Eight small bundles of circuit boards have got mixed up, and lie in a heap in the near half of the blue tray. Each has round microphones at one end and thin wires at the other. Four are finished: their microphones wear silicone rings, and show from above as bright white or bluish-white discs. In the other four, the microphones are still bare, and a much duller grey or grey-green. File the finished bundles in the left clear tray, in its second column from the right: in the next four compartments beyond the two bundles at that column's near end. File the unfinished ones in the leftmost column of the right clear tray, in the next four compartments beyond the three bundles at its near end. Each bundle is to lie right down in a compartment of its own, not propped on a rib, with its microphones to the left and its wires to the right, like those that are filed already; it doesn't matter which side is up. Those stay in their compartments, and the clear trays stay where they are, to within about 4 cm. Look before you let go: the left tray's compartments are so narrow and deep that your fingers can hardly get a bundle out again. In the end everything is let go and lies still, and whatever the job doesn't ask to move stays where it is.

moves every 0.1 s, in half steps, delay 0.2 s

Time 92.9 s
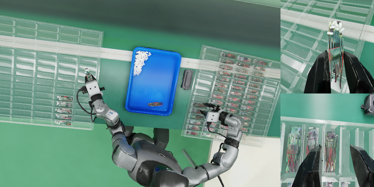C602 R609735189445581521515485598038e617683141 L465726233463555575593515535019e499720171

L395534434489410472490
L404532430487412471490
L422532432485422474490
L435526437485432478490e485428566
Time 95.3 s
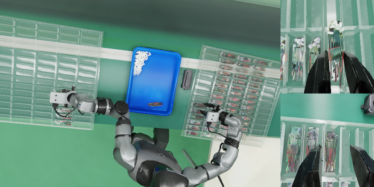C602 R609735189445581521515485598038e617683141 L434735212438578510518502598019e502701197

L501520497
L502520499
L501520497
L501516497
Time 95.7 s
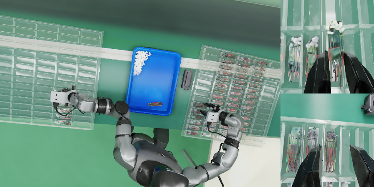C602 R609735189445581521515485598038e617683141 L434738212438578510517501598019e503701197

L501514497
L501510497
L501506497
L501504497
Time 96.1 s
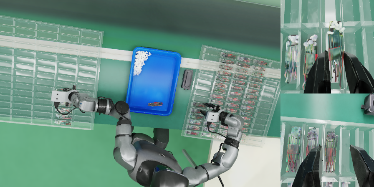C602 R609735189445581521515485598038e617683141 L435740212438578510517501598019e503701197

L500504496
L501504497
L501504497
hold
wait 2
